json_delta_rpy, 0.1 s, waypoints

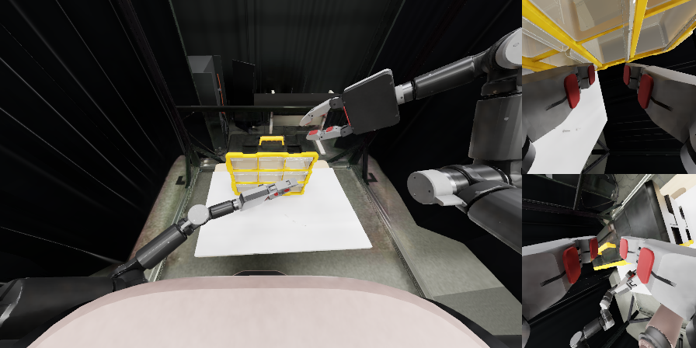R 592 -183 399, 39 68 -61, -31 -53 -79, 47. L 500 -152 151, 44 -89 -13, -24 -25 94, 63. Base. Camera 78 -1 714, 66 -1 -75, -1 -100 0

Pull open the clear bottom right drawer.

{"right": {"position": {"x": -0.9, "y": 0.7, "z": 0.4}, "rotation": {"roll": 0.0, "pitch": 0.2, "yaw": -0.1}, "grip": 0.45}, "left": {"position": {"x": -0.1, "y": -1.3, "z": -0.4}, "rotation": {"roll": 0.7, "pitch": 0.3, "yaw": -0.2}}, "base": {"forward": -0.2, "left": -0.2, "turn_left": 0.0}}
